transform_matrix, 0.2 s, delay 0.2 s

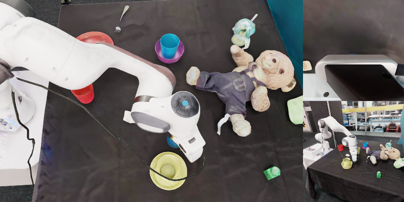R 640 -218 32, 1 1 -100, 51 -86 0, 55. Camera 542 -483 851, 3 45 -89, 100 -6 0
matrix: 0.862 0.508 0.008 0.640 0.508 -0.862 0.006 -0.218 0.010 -0.002 -1.000 0.032; gripper: 0.055

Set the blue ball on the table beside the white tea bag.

matrix: 0.862 0.507 0.005 0.640 0.507 -0.862 0.002 -0.219 0.006 0.001 -1.000 0.065; gripper: 0.035
